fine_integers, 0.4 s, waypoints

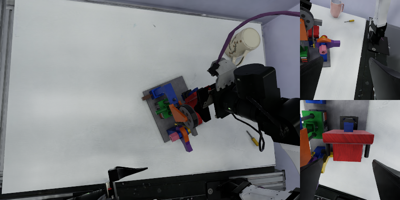R 349 -113 196, 35 17 -92, 42 -91 0, 81. L 142 108 277, 21 -98 5, -96 -19 19, 76. Camera 297 199 700, 12 -23 -97, -2 -97 23
34946,-11251,19593,-29228,-6498,-5870,8109,14209,10800,27703,13858,-9178,12447,7639

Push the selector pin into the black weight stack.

34912,-11279,19551,-29275,-6370,-5810,8192,14187,10795,27695,13857,-9179,12445,7628
